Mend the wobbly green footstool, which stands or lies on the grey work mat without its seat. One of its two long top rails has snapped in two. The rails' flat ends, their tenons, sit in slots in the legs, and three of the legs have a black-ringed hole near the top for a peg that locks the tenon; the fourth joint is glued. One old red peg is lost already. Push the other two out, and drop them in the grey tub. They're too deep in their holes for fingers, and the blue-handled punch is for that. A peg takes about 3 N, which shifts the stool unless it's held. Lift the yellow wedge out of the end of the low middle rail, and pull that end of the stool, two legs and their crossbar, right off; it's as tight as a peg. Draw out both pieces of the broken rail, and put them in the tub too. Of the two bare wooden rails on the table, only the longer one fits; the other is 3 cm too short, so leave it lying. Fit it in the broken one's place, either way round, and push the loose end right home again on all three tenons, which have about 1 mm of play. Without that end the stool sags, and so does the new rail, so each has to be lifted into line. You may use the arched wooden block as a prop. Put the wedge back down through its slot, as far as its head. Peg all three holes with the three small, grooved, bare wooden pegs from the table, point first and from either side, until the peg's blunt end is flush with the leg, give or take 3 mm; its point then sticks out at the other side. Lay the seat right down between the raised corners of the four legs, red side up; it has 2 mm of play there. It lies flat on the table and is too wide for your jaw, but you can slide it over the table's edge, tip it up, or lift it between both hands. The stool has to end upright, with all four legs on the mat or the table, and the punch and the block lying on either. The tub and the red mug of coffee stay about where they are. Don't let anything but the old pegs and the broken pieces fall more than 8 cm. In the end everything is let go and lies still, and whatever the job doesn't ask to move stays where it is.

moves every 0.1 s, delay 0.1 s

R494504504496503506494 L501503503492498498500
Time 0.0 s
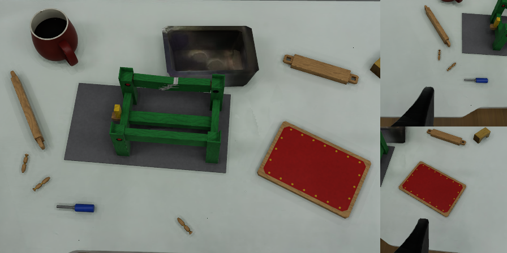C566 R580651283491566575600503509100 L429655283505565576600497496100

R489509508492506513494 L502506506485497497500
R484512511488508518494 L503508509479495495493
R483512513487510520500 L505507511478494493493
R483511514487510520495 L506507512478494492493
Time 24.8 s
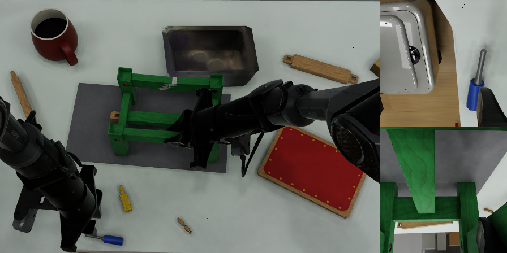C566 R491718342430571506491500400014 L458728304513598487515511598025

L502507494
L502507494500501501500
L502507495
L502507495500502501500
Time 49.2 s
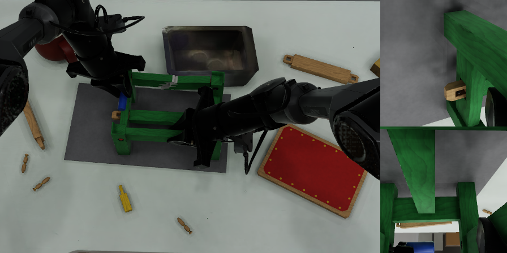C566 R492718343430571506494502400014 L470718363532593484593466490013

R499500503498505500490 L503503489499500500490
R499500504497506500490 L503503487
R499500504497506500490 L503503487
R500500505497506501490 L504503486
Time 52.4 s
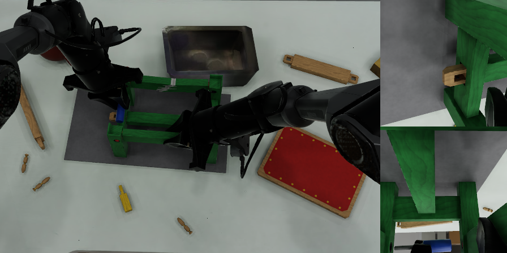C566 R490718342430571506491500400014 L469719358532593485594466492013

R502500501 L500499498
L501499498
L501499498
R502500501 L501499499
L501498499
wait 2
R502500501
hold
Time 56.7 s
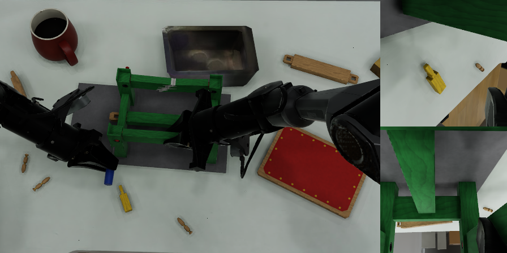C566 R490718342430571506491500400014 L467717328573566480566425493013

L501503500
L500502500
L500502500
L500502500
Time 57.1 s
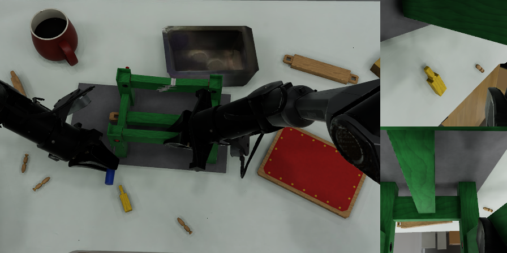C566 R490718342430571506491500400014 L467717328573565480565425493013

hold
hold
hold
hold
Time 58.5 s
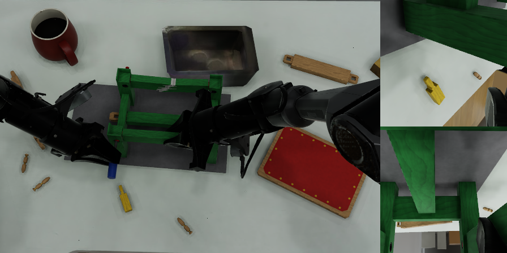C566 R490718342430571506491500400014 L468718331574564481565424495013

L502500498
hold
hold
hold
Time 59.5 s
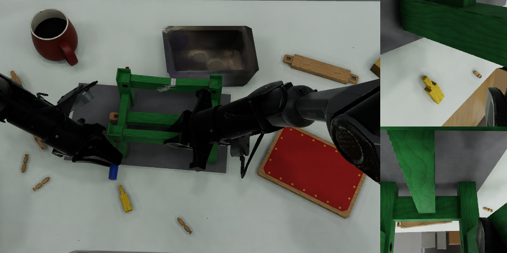C566 R490718342430571506491500400014 L468718330574564479565424495013

L497500501
L497500501
L497500501
L498500501
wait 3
L501500501
L503500502
R499500497500499500490 L503500505
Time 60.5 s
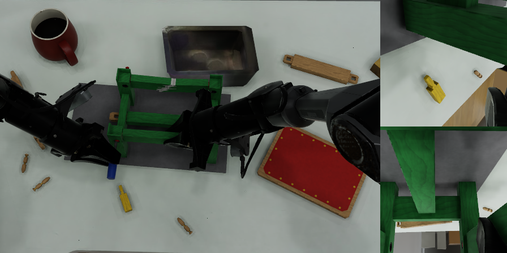C566 R490718342430571506491500400014 L468718331574564480565424495013

R497500493499497500490 L503500507
R496501491499496501490 L503500509
R495500489499496501490 L502501512
R494500486499494501490 L502501515
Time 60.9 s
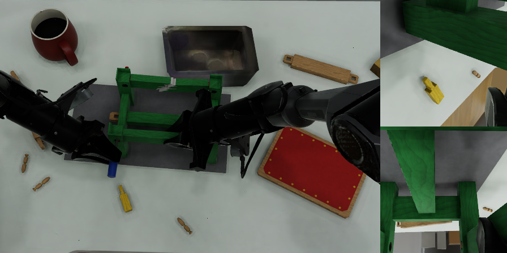C566 R490718342430571506491500400014 L468718331574563478564423495013

R493500483498493502490 L502500519
R492500480498492502490 L502500522503498501490
R491500477498491502490 L502500524504497501490
R490500478498491502490 L502500519503497501490
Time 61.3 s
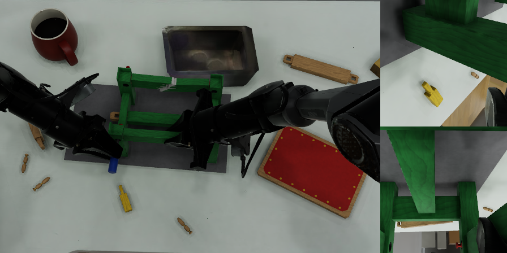C566 R491718342429571506491500400014 L468718334574563476563423495013

R489500479498491502490 L502501512502498501490
R489500479498492502490 L501501512503497502490
R490500478498492502490 L501501512503497502490
R492500483498493502490 L501501510503497502490
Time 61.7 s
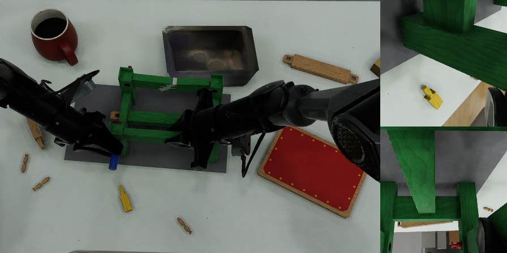C566 R491718342429571506491500400014 L468718335574562475563422495013

R493500487499495501490 L500501508503496502490
R496500492499497501490 L500501506503497502490
R496500492499497501490 L499502506503497502490
R497500494499498501490 L499502504503497502490
R498500496500499500490 L499501502503497502490
R499500499500500500490 L499501501503497502490
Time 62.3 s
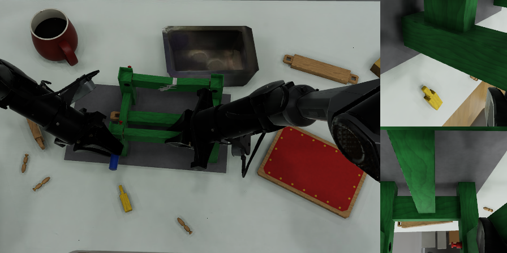C566 R491718342429571506491500400014 L469718335574562476563423495013

R500500502500501500490 L499501499502498502490
hold
hold
hold
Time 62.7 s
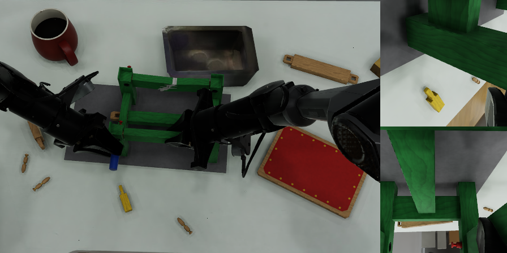C566 R491718342429571506491500400014 L468718335574563478564423495013

hold
hold
hold
hold
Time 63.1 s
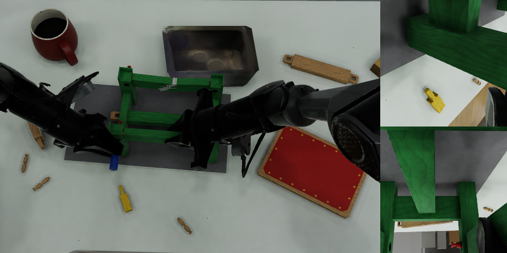C566 R491718342429571506491500400014 L468718335574564479565424495013

hold
hold
L499500488
L498500477500501500490
L496502471
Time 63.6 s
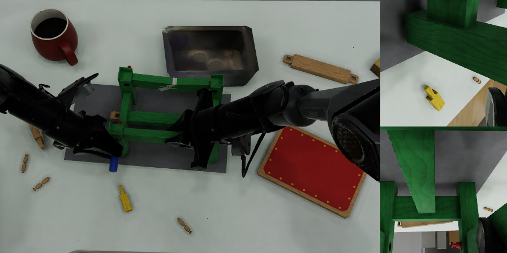C566 R491718342429571506491500400014 L468718333573565479565424495013

L495504471500500502490
L494507481500496508490
L493509490499494514490
L491511497498491519490
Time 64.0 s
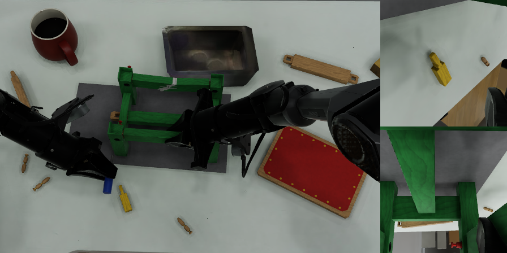C566 R491718342429571506491500400014 L466719324570568480569428495013

L490513498497490520490
L489514497496490521490
L488514496496491521490
L488514496496491521490
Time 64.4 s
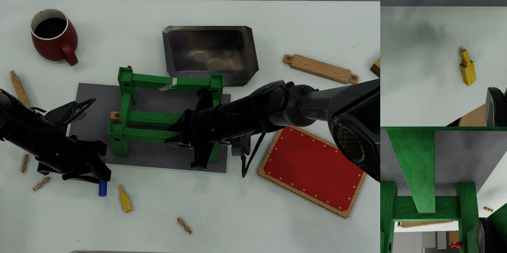C566 R491718342429571506491500400014 L462723324556582486583445505013

L487514497496491521490
L487514497497491521490
L487514497497491522490
L486513497497491522490
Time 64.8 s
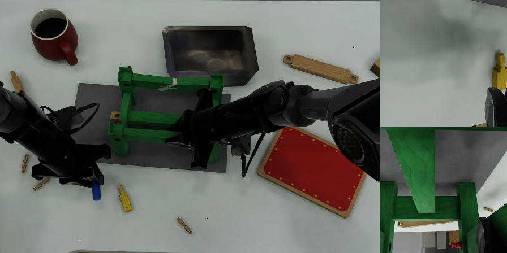C566 R491718342429571506491500400014 L458727323537592487593466516013

L486513498497490522490
L487514499498490521490
L488515500498490521490
L491517502499493515490
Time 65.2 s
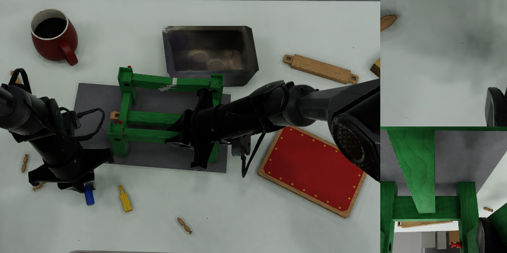C566 R491718342429571506491500400014 L453730322515598487596489527013

L494517502499496509490
L498516503500499504490
L500514503
L500513503
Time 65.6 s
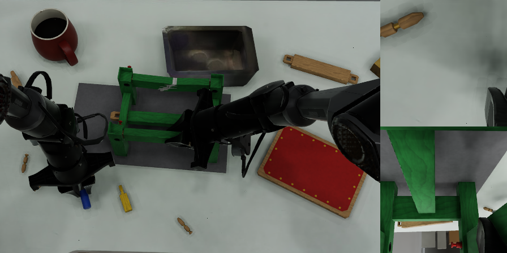C566 R491718342429571506491500400014 L451734321506599485595499531013

L501512503
L501512503
L501511503
L501509502
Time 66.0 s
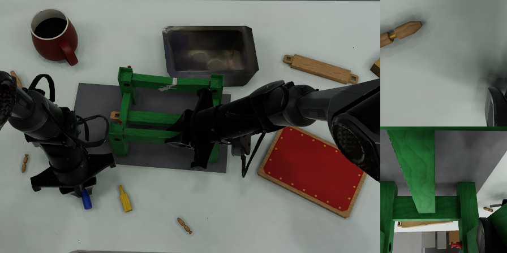C566 R491718342429571506491500400014 L451737322505599486595499531013

L501507502
L501505502
L501504502501500500514
L501504502500500500513
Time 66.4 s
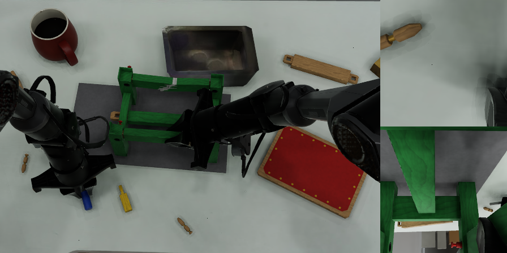C566 R491718342429571506491500400014 L451738322505599486595499532014

L501504502500500500510
L501503501
hold
hold
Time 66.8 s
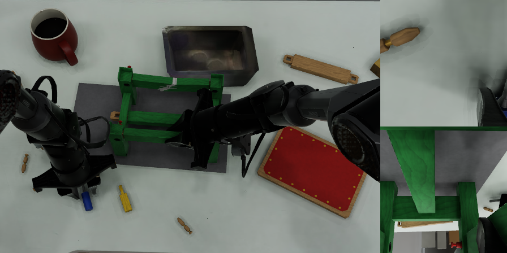C566 R491718342429571506491500400014 L451739322505599486595500532025

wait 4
L501488500
L502476500
L501458502500504498500
L500446500499507496500
L501438503498511495500
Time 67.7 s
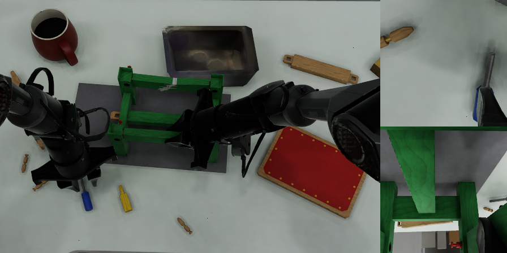C566 R491718342429571506491500400014 L452731324507599488595497530025

L503435508497513493500
L510438520497514492500
L516441530497514492500
L518456534497513493495
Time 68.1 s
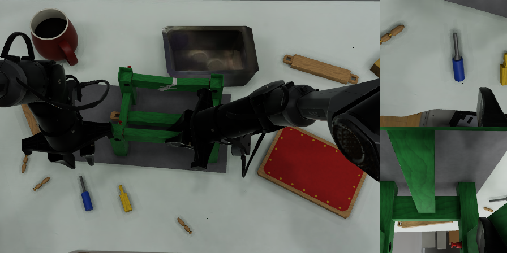C566 R491718342429571506491500400014 L455712330512598485598490515025

L518468533497511493495
L516481525497509495500
L516493524497508495500
L516500525497508496500
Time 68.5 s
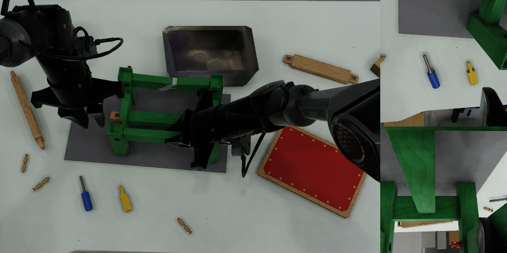C566 R491718342429571506491500400014 L461702342517597483599483504021

L515503523497507496500
L511508516497507496500
L507512510497506497500
L505513507498505497500
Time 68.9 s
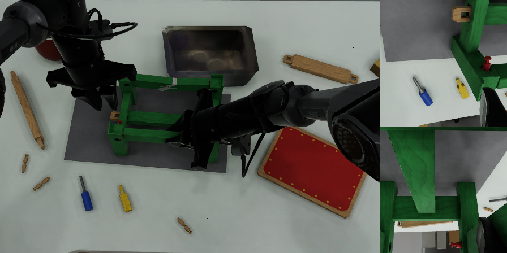C566 R491718342429571506491500400014 L465704351520596480598479496021

L503511505498503497500
L502508504498502498500
L501506504498502498500
L500506504
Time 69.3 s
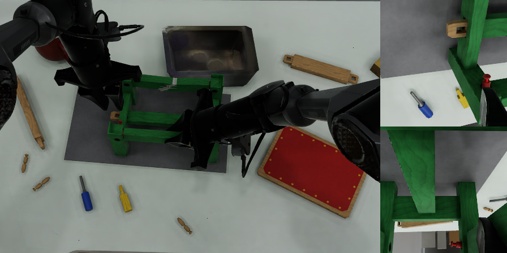C566 R491718342429571506491500400014 L467709353521595479597477492021

L500505503499502498500
L500505503
L500504502
L499502501
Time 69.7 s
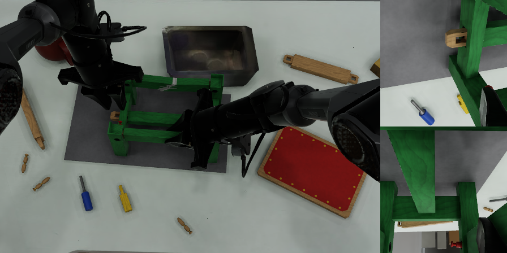C566 R491718342429571506491500400014 L467711354522595478596476490021

L499500501
L499498501
L499498501
L498498500
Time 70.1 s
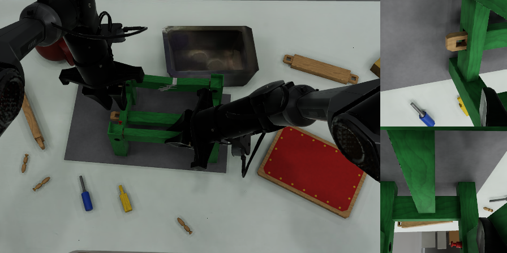C566 R491718342429571506491500400014 L468712354522595478596476489021

L498498500
L498498499
L499498499
hold
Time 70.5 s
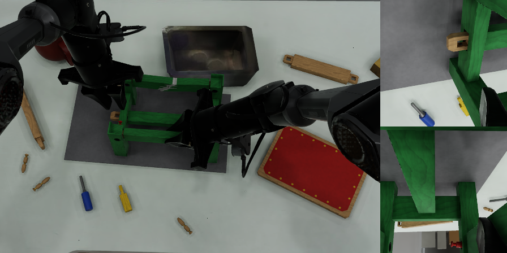C566 R491718342429571506491500400014 L467712354522595477596475490021

hold
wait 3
L503507496
L505513493500501499500
L505513493
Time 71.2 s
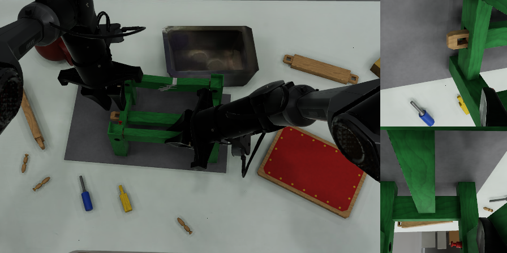C566 R491718342429571506491500400014 L467712354522595477596475490021

L506515493
L506516492
L506517492
L505516492
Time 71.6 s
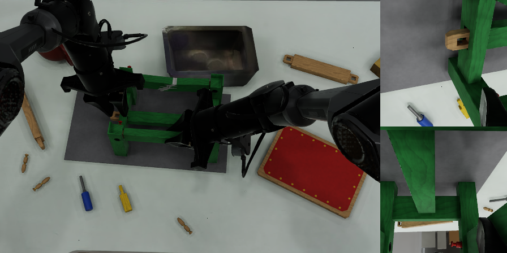C566 R491718342429571506491500400014 L468715352523595477596474490021

L504513494
L504511494
L503510493
L503510492
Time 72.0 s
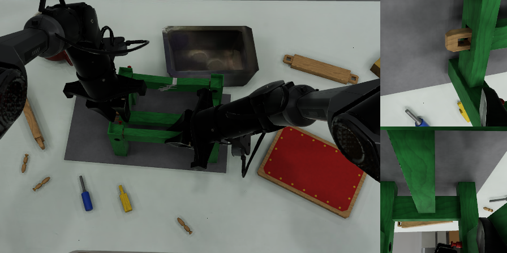C566 R491718342429571506491500400014 L469717351523595477596474490021

L503510491
L503508494
L503506496
L503504498500500501479
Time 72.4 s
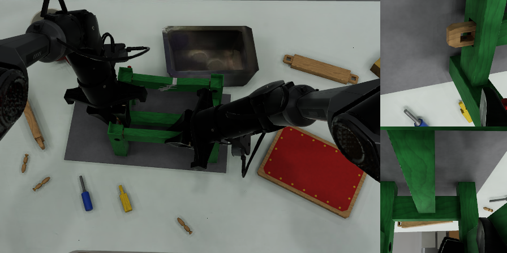C566 R491718342429571506491500400014 L469719349523594477596474490020

L502504498500500501479
L502504498500500501492
L501504498500500501495
L501504498500501501495
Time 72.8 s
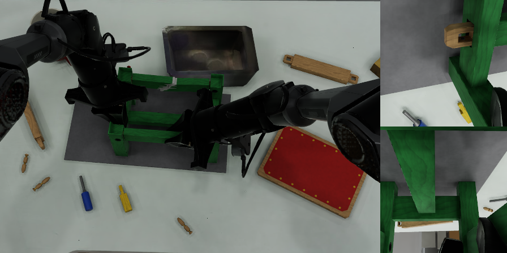C566 R491718342429571506491500400014 L469719349523594477596474490006

L501504497500501501495
L501503497
L501503497
L501503497
L501503497
L501503497
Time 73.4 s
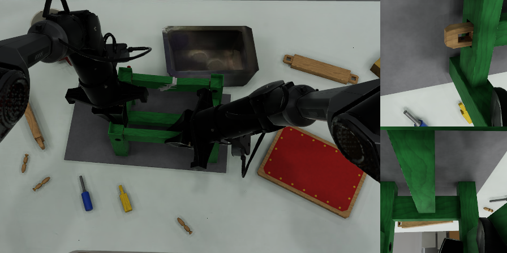C566 R491718342430571507491500400014 L469719349522595477596475489006

L501503497
L501502497
L501502497
L501502497
L501502497
L501502497
L501502497
L501502497
L500501500500500499495
L500500503502500499495
L499498505503500499495
L499497508504499499495
L499496510505499499495
L498495513506499499495
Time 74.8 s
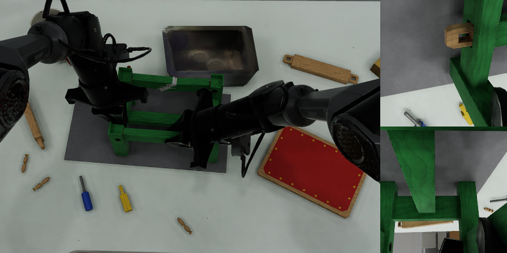C566 R491718342430571507491500400014 L469719349522595478596475489006

L498494515506500499494
L498492517505500499494
L498491520505500499495
L498490522505500499495
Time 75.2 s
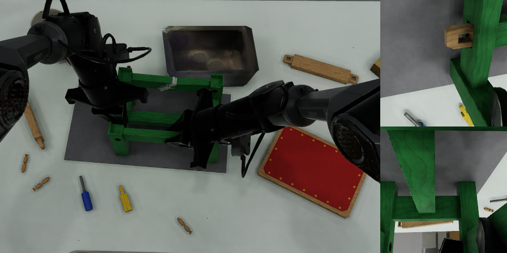C566 R491718342430571507491500400014 L469719349522595479596475489006

L497490521505499499494
L497488523506499499494
L497487526506499499494
L497486528507499499495
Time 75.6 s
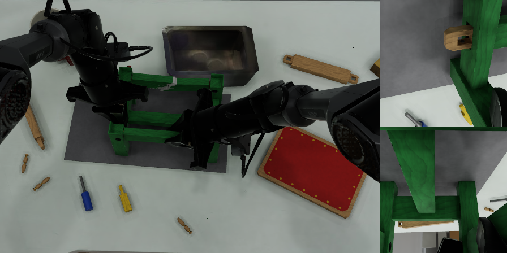C566 R491718342430571507491500400014 L469719350522595477596475488006

L496486527506498499495
L495488520505498499494
L494490514503498500494
L493491511
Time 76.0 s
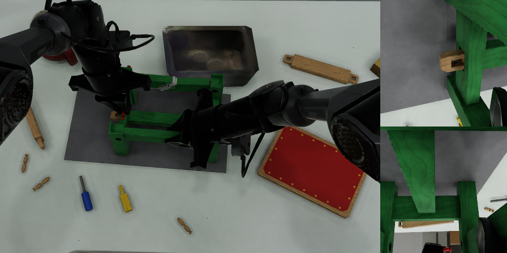C566 R491718342430571507491500400014 L471718355523596482596475487006

L493491511
L493491511
L494491510
L494493508
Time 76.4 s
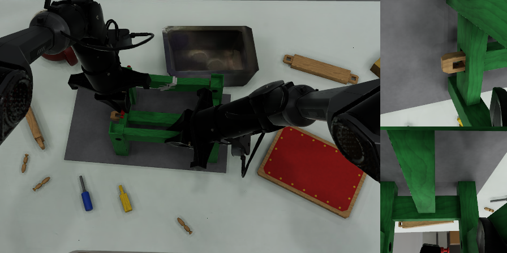C566 R491718342430571507491500400014 L470717356523596483596475488006

L496495505
L498496503
L500496502
L501497502
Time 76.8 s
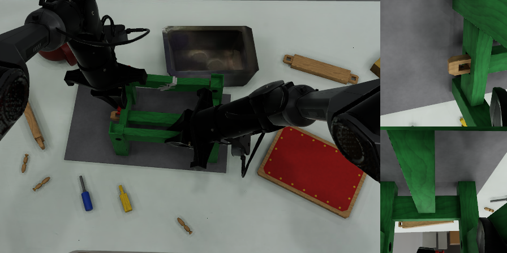C566 R491718342430571507491500400014 L469717357523596484596475488006

L501497501
L501498501
hold
hold
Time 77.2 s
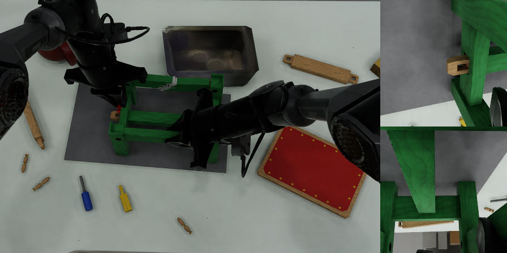C566 R491718342430571507491500400014 L469716358523596484596475488006

hold
L506485505506499495494
L513470511512498491494
L523467519516498489494
L530473526518498488494
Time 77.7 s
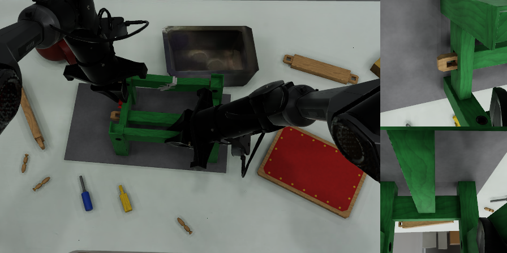C566 R491718342430571507491500400014 L471710359528596490595471487006

L527484521514499491494
L530490521513500492494
L532492523513500492494
L532492526513500492494
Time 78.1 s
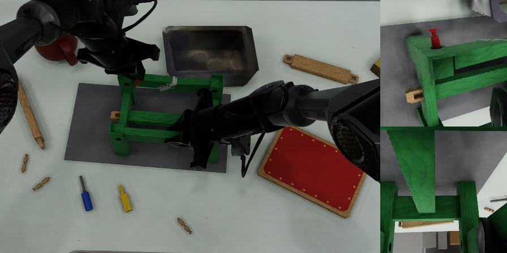C566 R491718342430571507491500400014 L479704367537593506592464483006

L534495529514500492494
L535499530513500492494
L536502531513500492494
L537505531512500493494
